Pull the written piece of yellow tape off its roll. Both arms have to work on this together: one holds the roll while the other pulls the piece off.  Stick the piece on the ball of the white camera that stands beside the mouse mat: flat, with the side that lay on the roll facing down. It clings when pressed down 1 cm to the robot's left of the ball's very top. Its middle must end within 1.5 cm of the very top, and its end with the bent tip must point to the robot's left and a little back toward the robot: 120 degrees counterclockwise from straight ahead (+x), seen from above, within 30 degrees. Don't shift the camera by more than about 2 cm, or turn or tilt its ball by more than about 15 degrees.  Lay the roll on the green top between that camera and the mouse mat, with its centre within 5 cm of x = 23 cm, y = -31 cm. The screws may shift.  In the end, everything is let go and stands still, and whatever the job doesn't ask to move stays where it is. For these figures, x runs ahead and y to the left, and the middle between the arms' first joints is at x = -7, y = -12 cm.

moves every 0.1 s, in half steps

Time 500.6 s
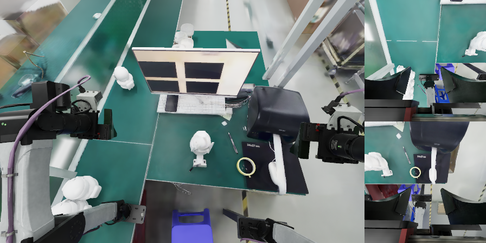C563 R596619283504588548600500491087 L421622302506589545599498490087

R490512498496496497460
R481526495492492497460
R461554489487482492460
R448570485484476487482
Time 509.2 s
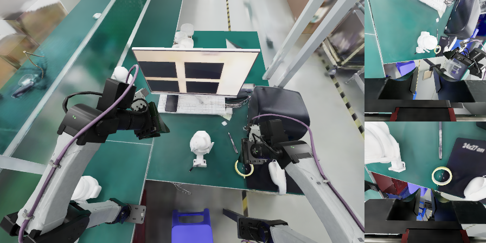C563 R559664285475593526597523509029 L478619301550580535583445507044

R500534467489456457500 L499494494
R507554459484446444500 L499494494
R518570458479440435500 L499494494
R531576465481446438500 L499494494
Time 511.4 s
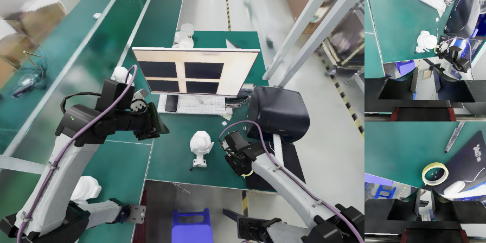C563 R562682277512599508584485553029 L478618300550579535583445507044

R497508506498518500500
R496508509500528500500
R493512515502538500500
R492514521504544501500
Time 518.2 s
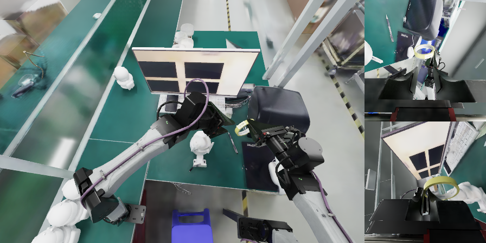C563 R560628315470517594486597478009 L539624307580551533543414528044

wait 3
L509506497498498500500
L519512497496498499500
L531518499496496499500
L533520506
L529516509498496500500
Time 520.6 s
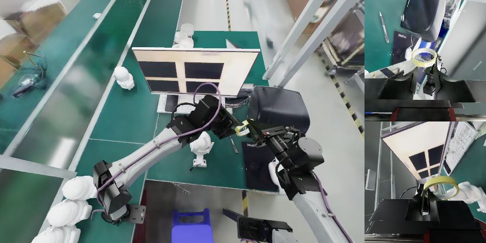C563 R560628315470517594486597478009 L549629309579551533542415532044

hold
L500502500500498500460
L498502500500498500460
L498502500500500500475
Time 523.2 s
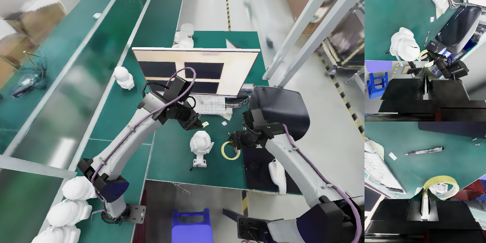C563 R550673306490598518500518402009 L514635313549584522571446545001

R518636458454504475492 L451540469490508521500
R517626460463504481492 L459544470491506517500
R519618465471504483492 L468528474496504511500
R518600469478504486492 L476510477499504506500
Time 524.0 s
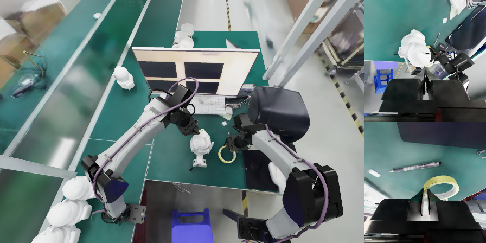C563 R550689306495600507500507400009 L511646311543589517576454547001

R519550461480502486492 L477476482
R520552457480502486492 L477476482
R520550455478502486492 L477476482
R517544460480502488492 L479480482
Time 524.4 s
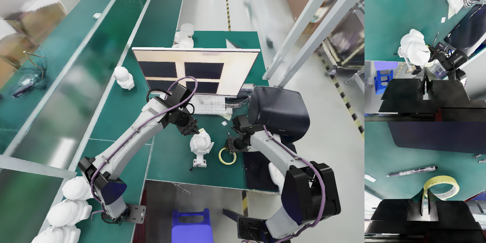C563 R551693304498600504500504400009 L510643311544588518576452545001

R513526474487502492492 L483490483
R507510481492502497492 L486504485495502505500
R505504483494500497492 L492512490495500505500
R505504483494500499492 L495512495
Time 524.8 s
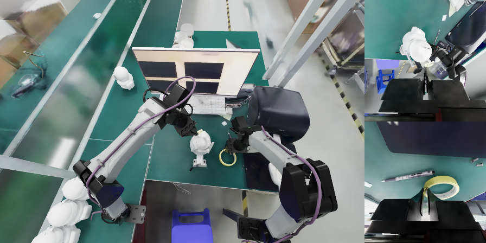C563 R552695303500600502499501400008 L509643308543588517577454544001

R505502485494500499492 L498506498
R504502487
R504500487
R504500487 L501500504
R502500486 L501500504
R504500487 L504500503
R504500489 L504500503
R504500489
R504500487 L502498502
R504500489 L502498502
R504500489
R502500488
R502500488
R502500490
R502500490 L504504503
R502500490 L506510503500502500500
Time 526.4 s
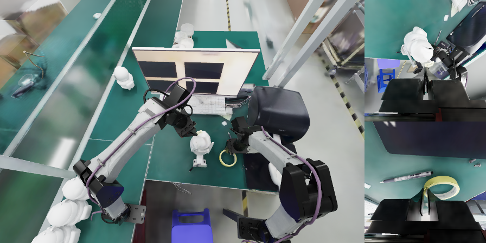C563 R552696302500600501499501400008 L508643308542589517577455545001

R502500490 L506514503
R502500490 L506518503
R502500490 L508524503
R502500490 L506524503
R502500490 L506518503
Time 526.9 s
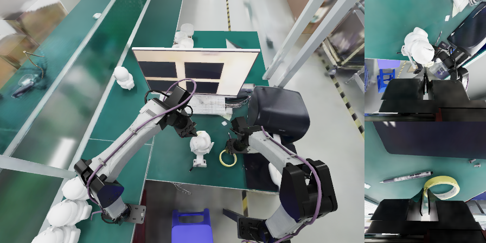C563 R552696302500600501499501400008 L508645308542589516577455545001

R501500492 L505512505
R502500490 L503510505
R502500490 L504510503
R501500492 L504510503
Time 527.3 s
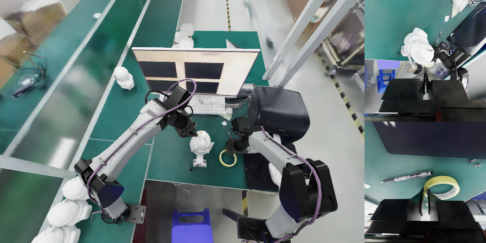C563 R552696302500600501499501400008 L509646309542589517577455545001

R502500490 L502508502
R502500490 L502504502
R502500490 L502504500
R501500492
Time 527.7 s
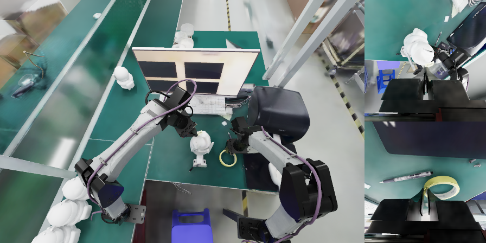C563 R552696302500600501499501400008 L509646309543589517577454544001

R501500492
R501500492
R502500490
R501500492
R501500492
R501500492
R501500492
R501500492
R501500492
R501500492
R501500492
R501500492 L501506496498502500500
R501500492 L503510492
R501500492 L503512494
R501500492 L505510497
R501500492 L507504497
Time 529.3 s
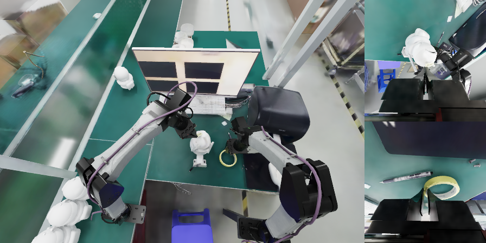C563 R552696302500600501499501400008 L509649308542589516578456545001

R501500492 L507504497
R501500492 L503508496
R501500492 L503506496
R501500492 L502506498
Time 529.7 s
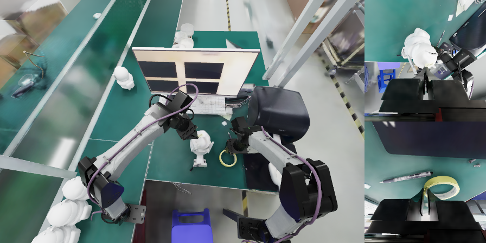C563 R552696302500600501499501400008 L510651308543589515578455544001

R501500492 L501506496
R501500492 L497504495
R501500492 L497504495
R501500492 L499504496
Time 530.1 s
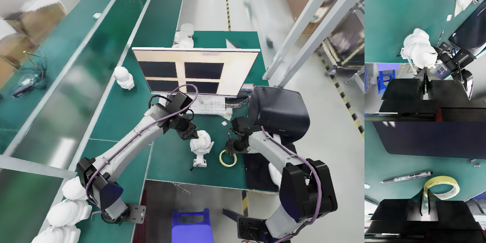C563 R552696302500600501499501400008 L510651308544588516577454544001

R501500492 L499504496
R501500492 L497504495
R501500492 L497504495
R501500492 L497504495
R501500492 L499504496
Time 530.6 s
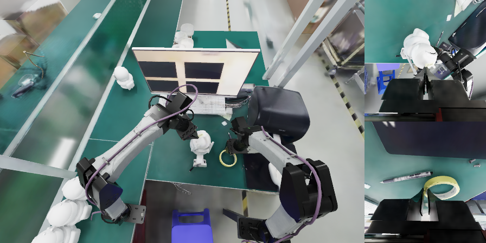C563 R552696302500600501499501400008 L510651308544588516577454544001

R501500492 L499504496
R501500492496500499528 L499504496500500502514
R501500492496500499528 L499504496500500502514
R501498496498500500523 L498502498500500502510
R498496512
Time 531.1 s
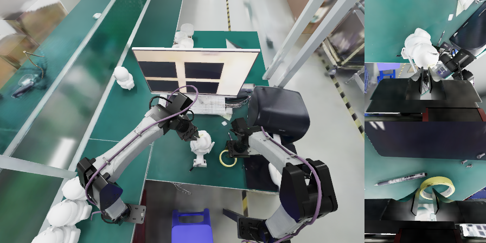C563 R552696299501600497499497400035 L510652307543589516578455544014

R499496514
R499496514
R498496514 L500496500
R498484514 L494486499
R498474514 L488474498
R500446512 L470448495
R500418512 L454420494
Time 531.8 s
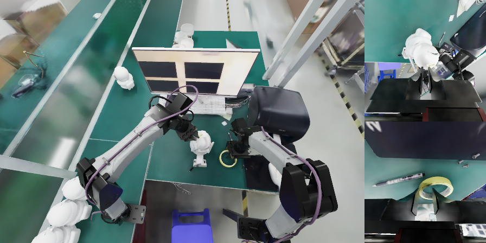C563 R553695298502600493499493400035 L509651307541590516578456544014

R505378517510500502500 L434392492
R510342526515500505500 L419370489503502494500
R525340519515498505500 L415372489503504492500
R540354505513498504500 L422386482501506492500
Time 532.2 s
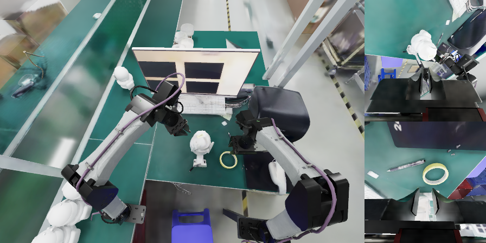C563 R555678299501600496498496400035 L498637309540590519577456546014

R542394493508498501500 L444416474499510494500
R534420492506496501500 L458436472497510493500
R518442503510494502500 L476452473497510491500
R508454514513494504500 L487460479498508489500
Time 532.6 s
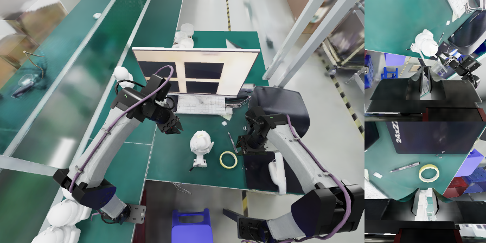C563 R560671295502600491497491400035 L492632308538591517578458546014

R502458521518496503500 L495462483500508490500
R500458524520496504500 L498462487502508488500
R499458526520496504500 L498462489502506488500
R499460526518496503500 L500466490502506488500
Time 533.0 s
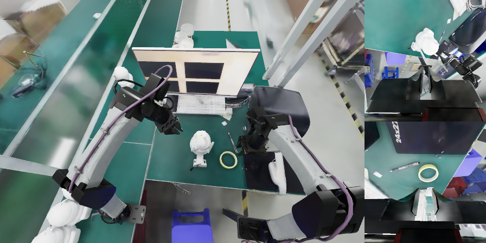C563 R560669295502600493499493400035 L492631307539591516579458545014

R499466526516498503500 L499468492502504488500
R501478518511500504500 L499476494501504492500
R501492508 L499482494503502494500
R499500506 L500490498
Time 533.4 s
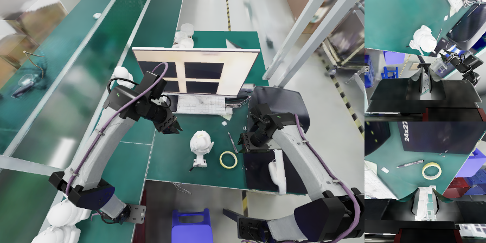C563 R561665297501600498499498400035 L492627306543589516578454543014

R495502505
R495502505 L500504500
R495502505 L500508502
R495502505 L500508502
R497502506 L500508502
R497502506 L500508502
R497502506 L500508502
R497502504 L500508502
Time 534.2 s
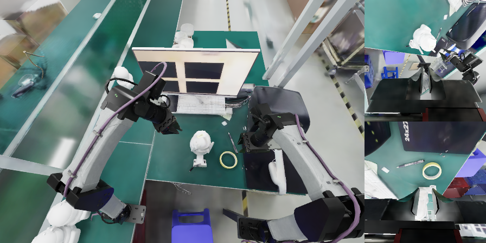C563 R561665298501600498499498400035 L491627305544589516578454543014

R497502504 L500506502
L500504502
L502502502
L502502502
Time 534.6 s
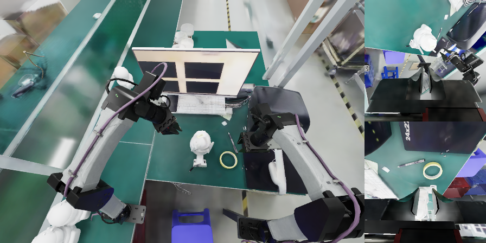C563 R561665298500600499499499400035 L491627305543589516578454543014

L502502502
hold
hold
hold
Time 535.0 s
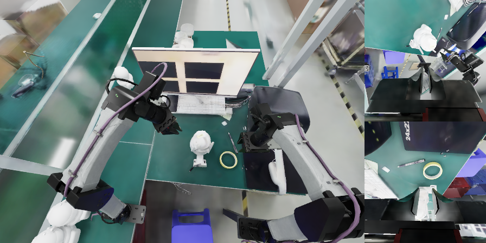C563 R561665298500600499499499400035 L491627305543589516578454543014

L499502504
L499502504
hold
hold
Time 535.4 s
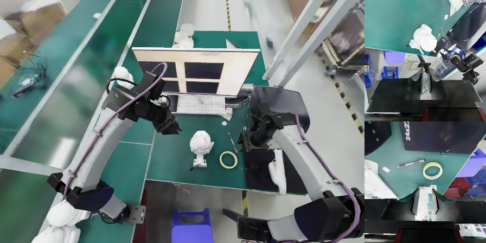C563 R561665298500600499499499400035 L491627305543589516578454543014

hold
hold
hold
hold
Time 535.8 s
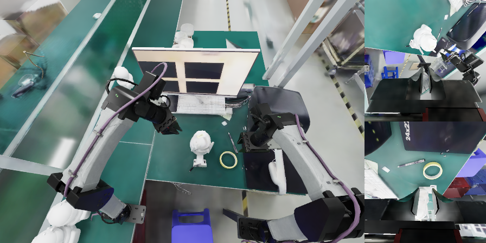C563 R561665298500600499499499400035 L491627305543589516578454543014

done
